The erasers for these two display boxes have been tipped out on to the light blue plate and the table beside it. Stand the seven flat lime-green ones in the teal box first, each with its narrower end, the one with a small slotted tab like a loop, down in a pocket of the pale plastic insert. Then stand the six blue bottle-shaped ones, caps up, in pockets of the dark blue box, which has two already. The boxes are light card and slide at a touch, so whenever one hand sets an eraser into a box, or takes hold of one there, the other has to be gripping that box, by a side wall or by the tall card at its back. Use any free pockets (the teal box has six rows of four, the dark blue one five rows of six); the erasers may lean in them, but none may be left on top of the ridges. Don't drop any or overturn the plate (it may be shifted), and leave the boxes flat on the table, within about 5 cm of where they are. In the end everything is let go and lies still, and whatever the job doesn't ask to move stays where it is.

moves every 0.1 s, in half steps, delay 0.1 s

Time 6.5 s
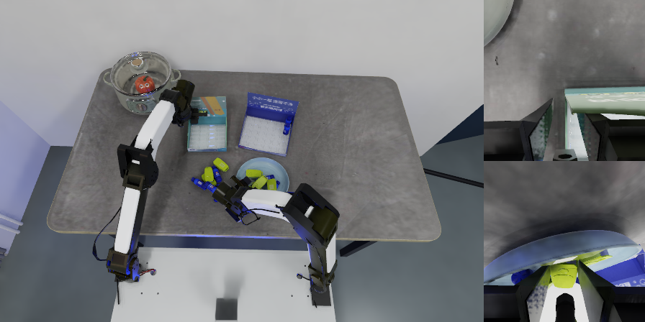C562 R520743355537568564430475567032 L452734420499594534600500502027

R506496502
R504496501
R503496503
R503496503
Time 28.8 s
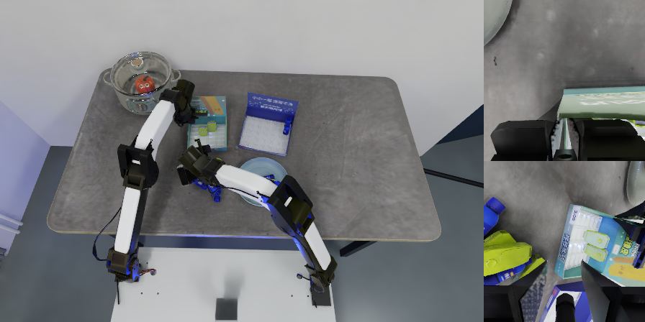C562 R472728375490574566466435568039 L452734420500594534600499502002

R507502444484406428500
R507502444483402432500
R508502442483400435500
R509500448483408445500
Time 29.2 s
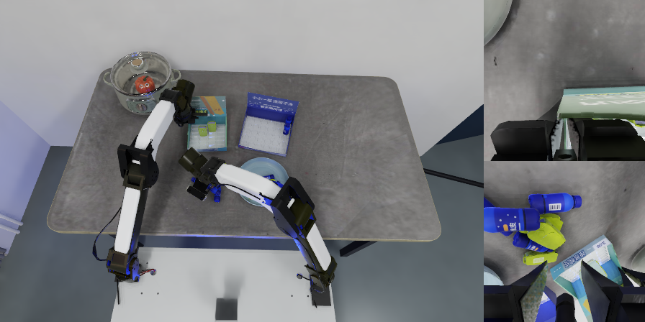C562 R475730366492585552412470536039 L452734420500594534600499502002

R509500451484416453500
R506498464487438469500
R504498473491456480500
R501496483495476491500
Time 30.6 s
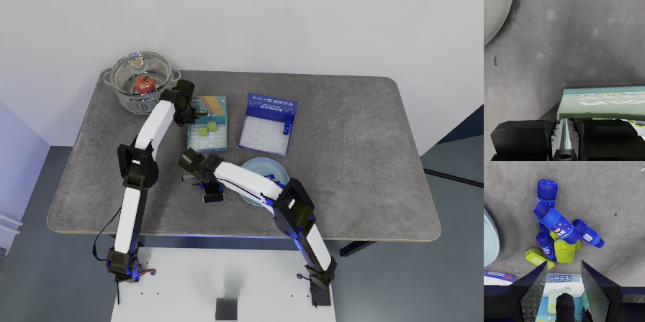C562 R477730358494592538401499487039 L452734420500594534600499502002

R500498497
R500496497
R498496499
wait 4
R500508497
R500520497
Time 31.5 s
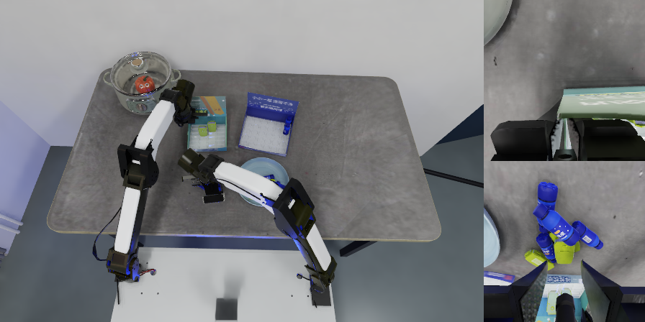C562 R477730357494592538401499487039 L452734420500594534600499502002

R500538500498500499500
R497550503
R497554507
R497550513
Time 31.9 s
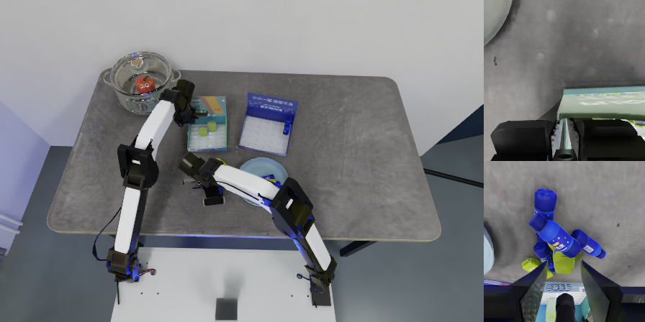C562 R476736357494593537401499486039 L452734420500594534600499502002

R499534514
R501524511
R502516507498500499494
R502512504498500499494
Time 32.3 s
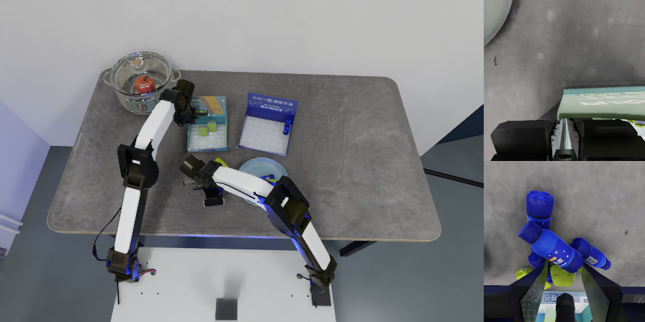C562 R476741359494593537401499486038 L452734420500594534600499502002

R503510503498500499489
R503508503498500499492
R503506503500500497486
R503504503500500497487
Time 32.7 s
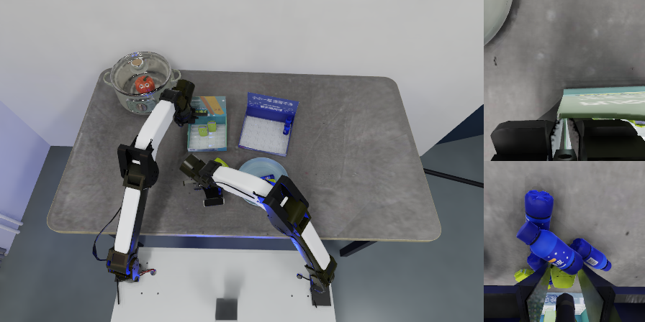C562 R476741359494593537401499486031 L452734420500594534600499502002

R503504503498502499488
R503504503
R503506503
R505506504
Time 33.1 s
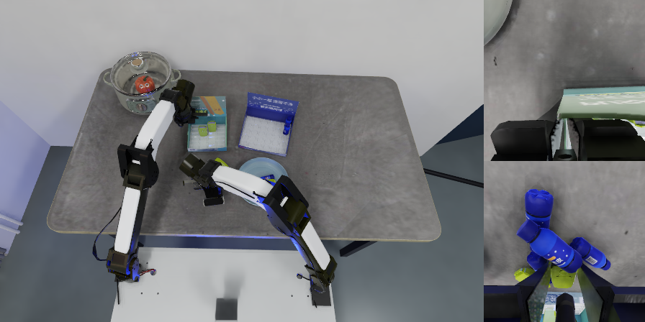C562 R476741359494593537401499486031 L452734420500594534600499502002

R505506504
R506506502
R503506503
R503506503
R503506503
R503506503
R503506503
R503506503
R503504503
R502504501
R502504501
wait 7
R503492500
R503484500
R502466501502504501490
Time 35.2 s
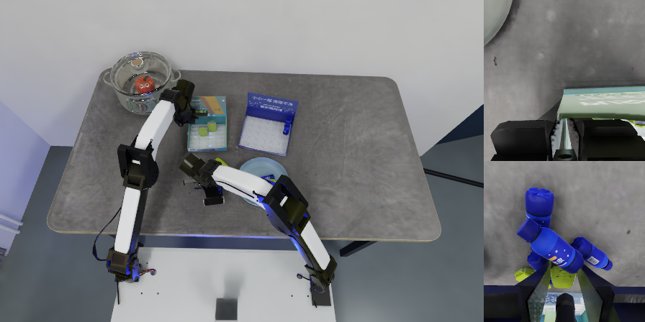C562 R476741359494593536401499486031 L452734420500594534600499502002

R500448503503510505490
R501438508509530518490
R505432517514548527490
R505442525517570542490
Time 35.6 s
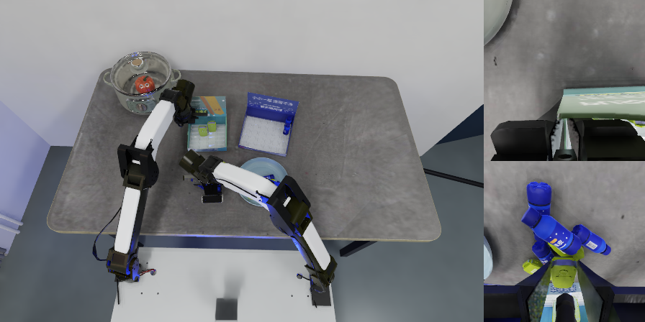C562 R477735360495592538400495498031 L452734420500594534600499502002

R506454531520586552490
R505458535521594563490
R505456538521596569490
R504454539521594576490
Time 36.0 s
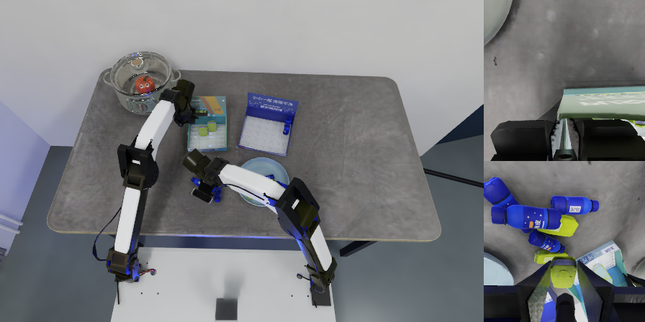C562 R479729364493585552417466544031 L452734420500594534600499502002

R503454541521594579490
R504454539520590583490
R504456539520588586490
R504460539519586590490
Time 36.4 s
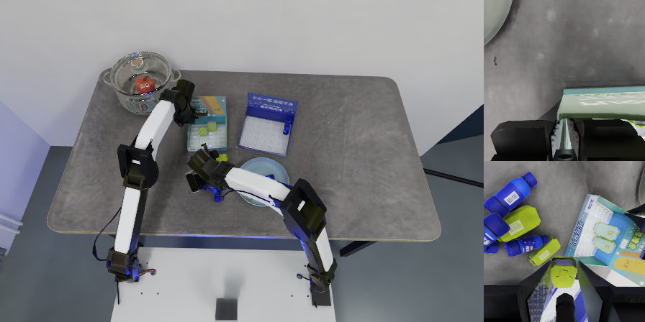C562 R480726371491575565474435571031 L452734420500594534600499502002

R504462539521584592490
R505464538520580596490
R507462539523576599490
R507462539523574601490
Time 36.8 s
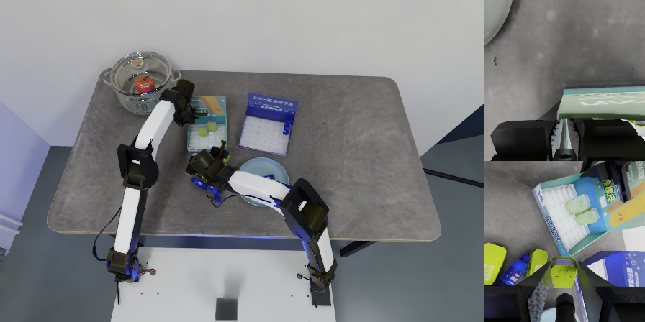C562 R482724377492563577544433560031 L452734420500594534600499502002

R507462539523572604490
R506466543522564600490
R506474549521558595490
R505482566518544574490
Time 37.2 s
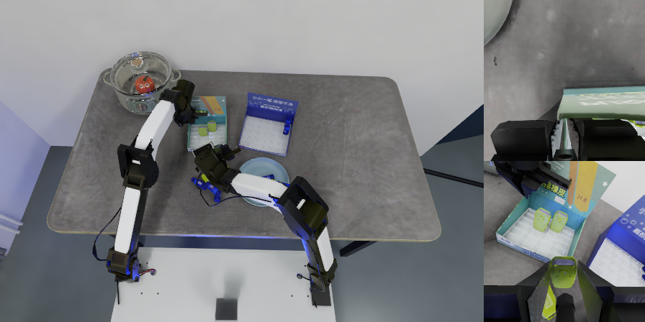C562 R483721384494550587592469524031 L452734420500594534600499502002

R501488581514534555490
R499496590512520533490
R493504587509508518490
R493510566506502508490
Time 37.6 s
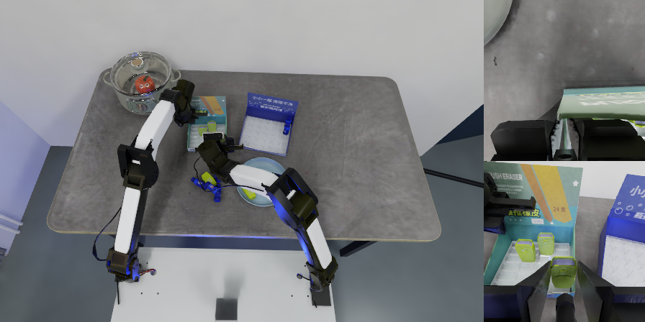C562 R484723399498543590600496504031 L452734420500594534600499502002

R492512548505500504490
R491504526505498504490
R493498518505498504490
R494486511507500503490
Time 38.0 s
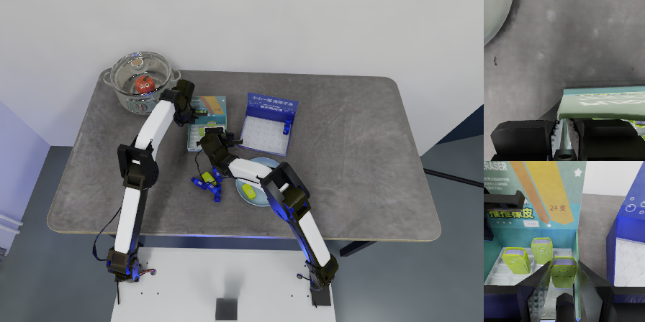C562 R484729406498544590600498504030 L452734420500594534600499502002

R495484506506500502490
R496482505
R496482505
R495482503
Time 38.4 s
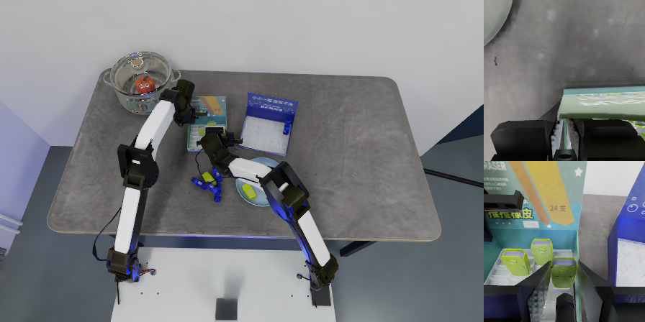C562 R484729407497543590600498504030 L452734420500594534600499502002

R496484502
R496484502
R496486502
R497486503
R497486503
R496486502
R496484502
R497486503
R497486503
R496484502
R496482502
R497480503
R496478502507500501490
R496478502510500503490
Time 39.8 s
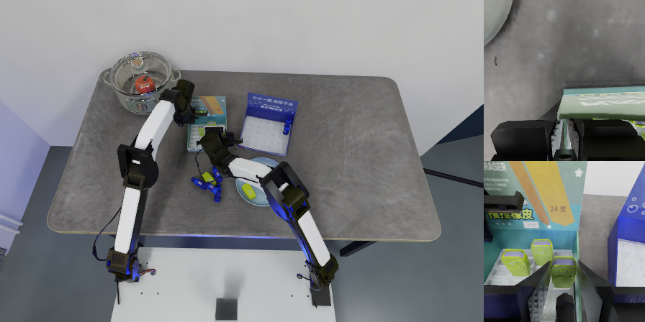C562 R484729407497543590600498504030 L452734420500594534600499502002

R495482503513500503490
R494490501512500502490
R494498501510502500490
R496504499507502501490
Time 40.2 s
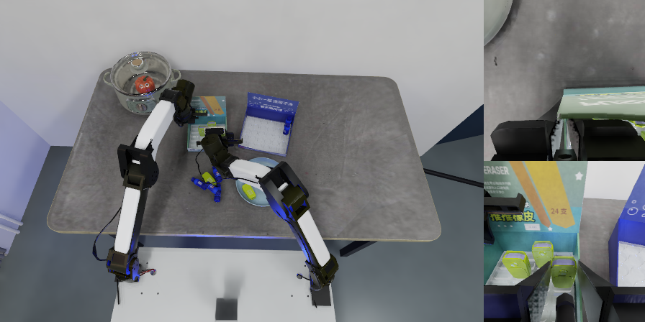C562 R484729407496540592600498505030 L452734420500594534600499502002

R497502500506502502490
R497496500506502502490
R497490500
R497488500
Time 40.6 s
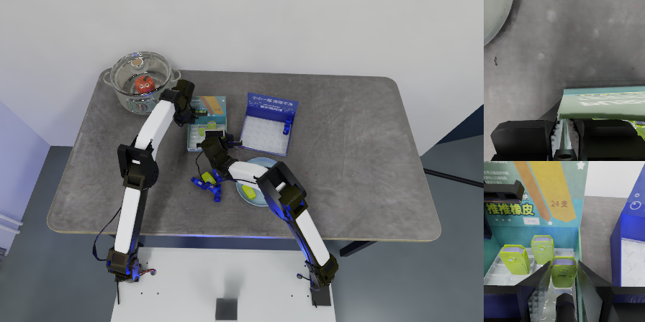C562 R484731407497540592600498504030 L452734420500594534600499502002

R497488500
R497488500
R497488500
R497488500
R497490500
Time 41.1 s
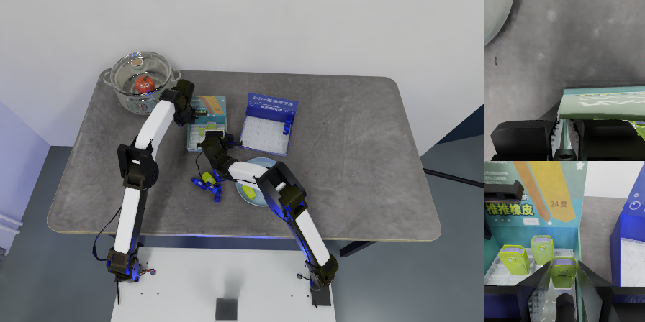C562 R484731407497539592600498504030 L452734420500594534600500502002

R497492500
R500494500
R500494500
R500496500
R500496500
R500496500
R500496500
R500496500
R500496500
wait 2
R500498500500500500514
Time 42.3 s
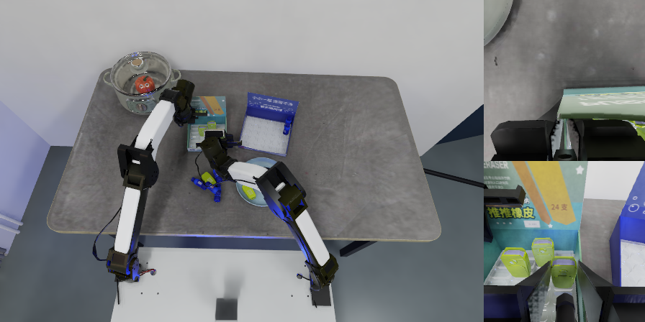C562 R483731407497538593600499504031 L452734420500594534600500502002

R500498500500500500506
hold
hold
hold
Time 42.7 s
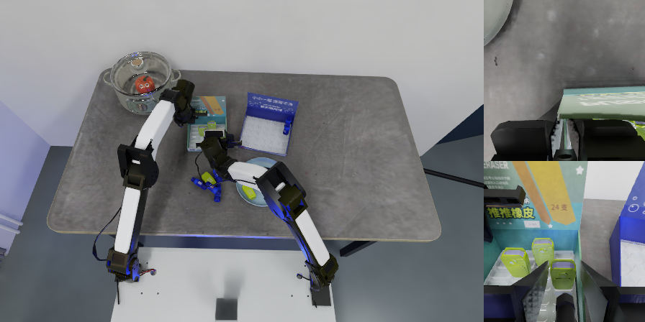C562 R483731407497538593600499503036 L452734420500594534600500502002

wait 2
R500498500500498500507
R500496500500498500507
R499488492500500500506
R499480486
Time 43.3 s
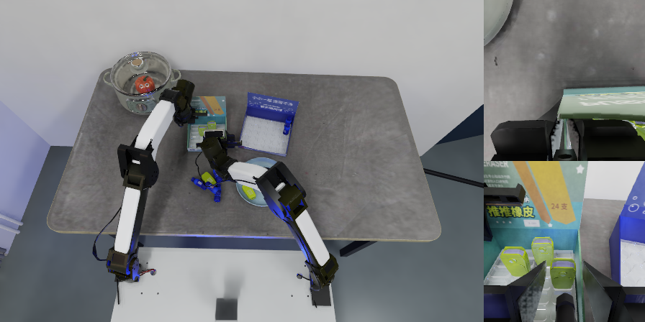C562 R484731407497538593600498504043 L452734420500594534600500502002

R501470464498498499500
R506466445494498498500
R515470425482490488500
R525478412470484480500
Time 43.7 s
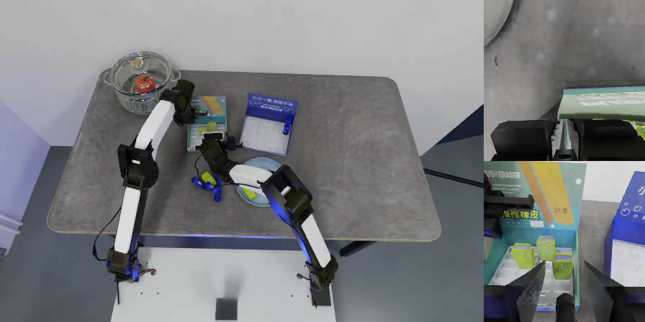C562 R484726401497539592600496505044 L452734420500594534600500502002

R541498405446474469500
R551512402429468460500
R561526400410466458500
R568530398402466459500
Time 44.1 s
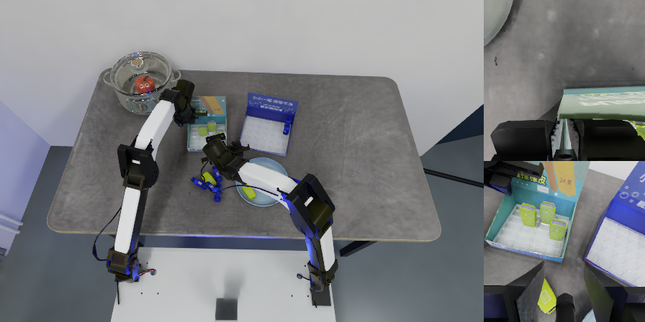C562 R490722383493569572595483525044 L452734420500594534600500502002

R573536392394470468496
R575542386389476474500
R569542393396484482500
R558532403407492491500
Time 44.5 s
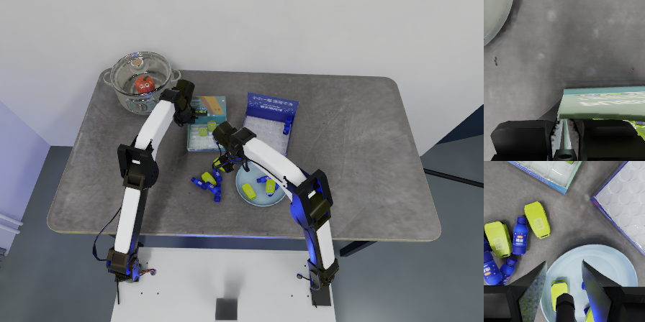C562 R502726367500598518586491550041 L452734420500594534600500502002

R540518429433496497500
R527510447454500499500
R512502469476500501500
R505500484487500500500
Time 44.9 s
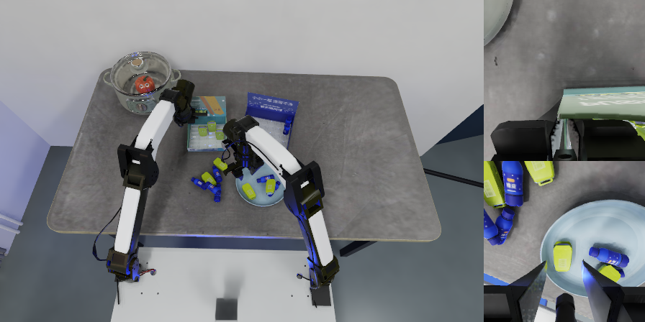C562 R509730357503598481585508552041 L452734420500594534600500502002

R503500493494500501500
R503500493
R503500493
R502498494
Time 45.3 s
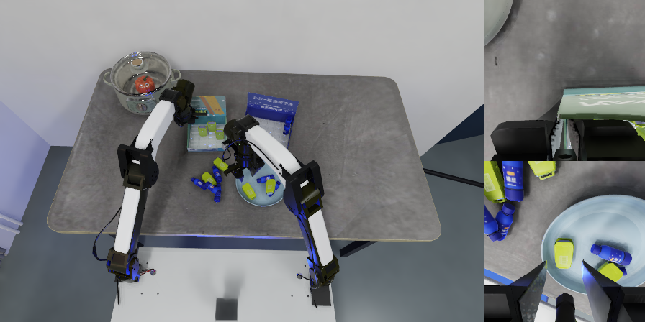C562 R509730356503598479585509552041 L452734420500594534600500502002

R502500494
R502500494
R502498494
R502498494
R502500494
R502500494
R502498494
R502510491493502497500
R504522488488502493500
R507542482484500487500
R508556478483500483500
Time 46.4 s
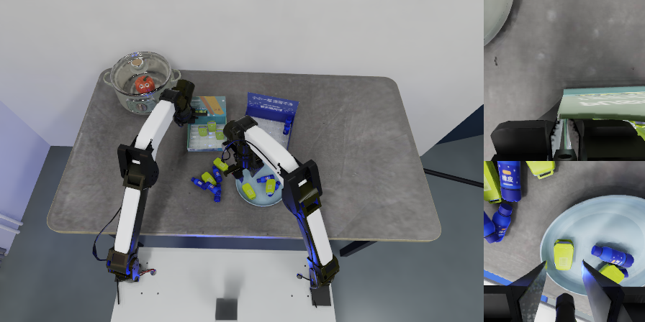C562 R509732355505597476585509552041 L452734420500594534600500502002

R508554478487500487500
R510548478492500491500
R507532485
R503520490
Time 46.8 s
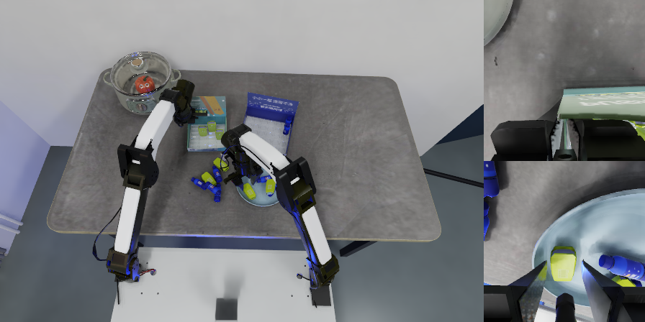C562 R510742352511595471585506553041 L452734420500594534600500502002

R502508494
R502502494
R502500494
R502500494
R502500494
R502500494498504499485
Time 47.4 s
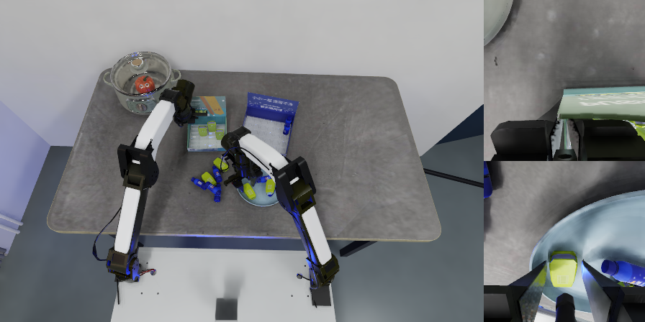C562 R510744352511595471585506553041 L452734420500594534600500502002

R501500493498502499485
R499496494498502499484
R498492496498500499487
R498492496497500500487
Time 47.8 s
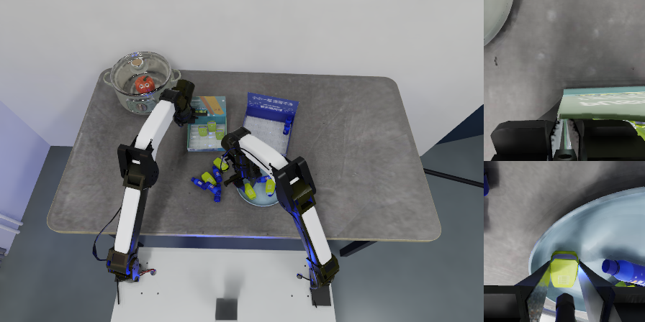C562 R510744351512595471585505552031 L452734420500594534600500502002

R499494494497500500488
R502496494
R502498494
R502498494
R501496496
R501496496
R501496496
R501496496
R501496496
R501496496
R501496496
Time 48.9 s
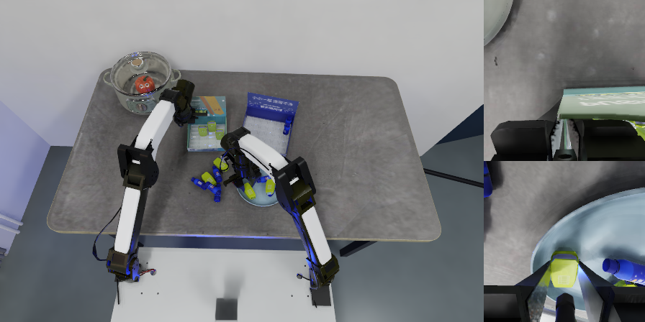C562 R510744351512595471585505552031 L452734420500594534600500502002

R501498496
hold
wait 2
R500490500
R499482502503500500490
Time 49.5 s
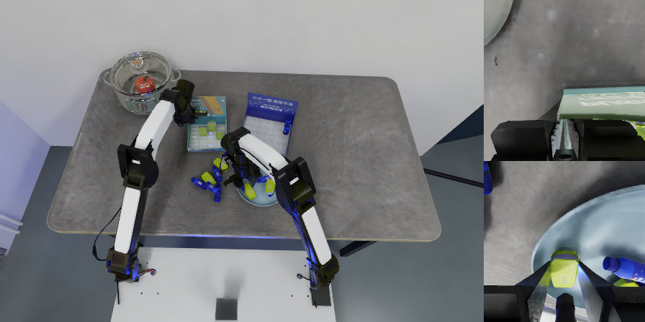C562 R510743351512595470585506552031 L452734420500594534600500502002

R484464513518498500490
R470450524535494498490
R442434549566494502490
R426432566589496505490
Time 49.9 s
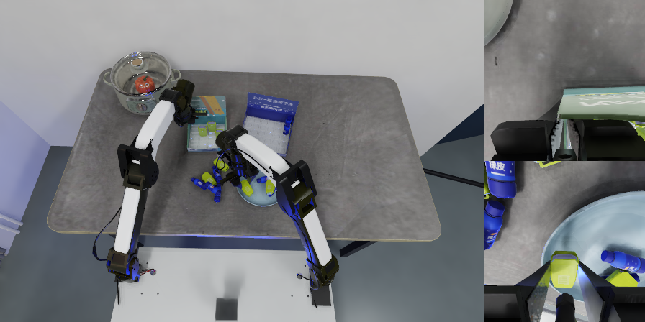C562 R506737353513598484583498555031 L452734420500594534600500502002

R407434582605504516490
R400440591614512528490
R395448600614524541490
R391448602613530551490
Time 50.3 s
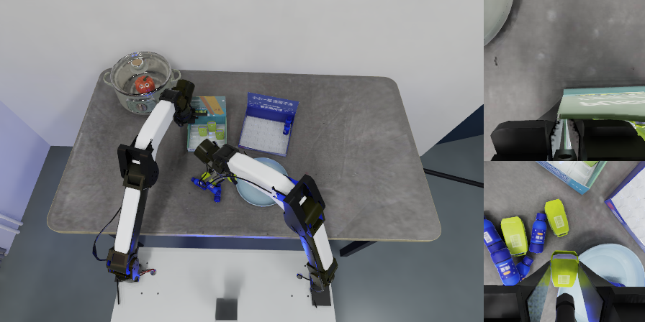C562 R490727365504590544585473546031 L452734420500594534600500502002

R397454602604536559490
R404458599595540564490
R427474606570534557490
R449482608550528546490
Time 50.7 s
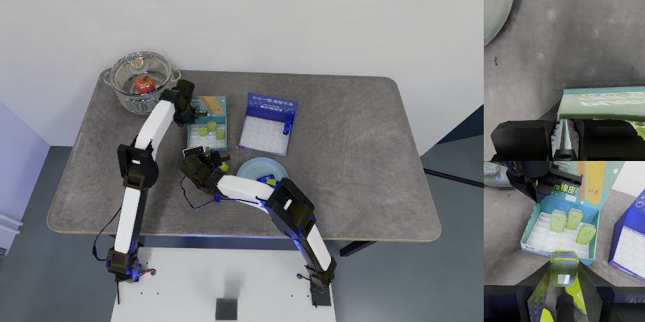C562 R471724381494549587597484515031 L452734420500594534600500502002

R474492608530518530490
R492506602517512514490
R501520578509506505490
R499526556
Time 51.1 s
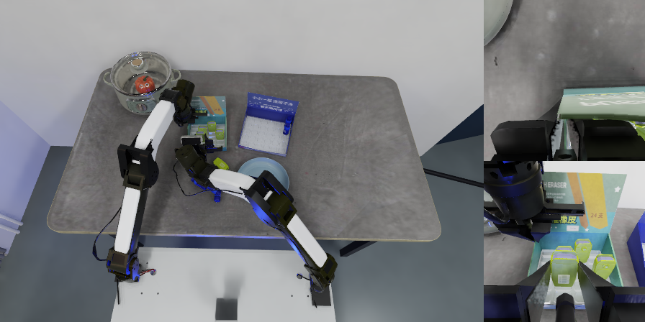C562 R466725400498533594600498503031 L452734420500594534600500502002

R496520530
R498512519
R500502510
R501498508
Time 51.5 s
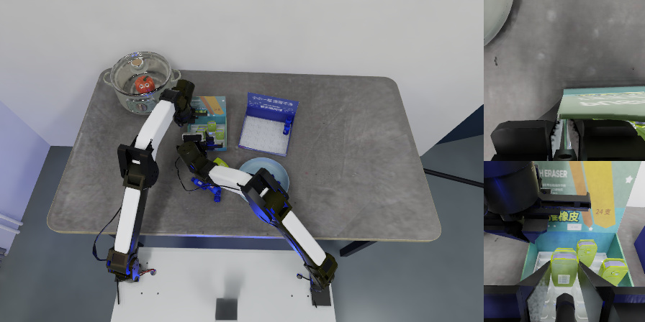C562 R466729405497533594600498504031 L452734420500594534600500502002

R501496508
R502498507
R501498506
R501500506
R502500507
R502498507
R502498507
R501498506
R501498506
R502498507
R502498507
R502498507
R502500510
R504504511502500501490
R504506514
R504510511
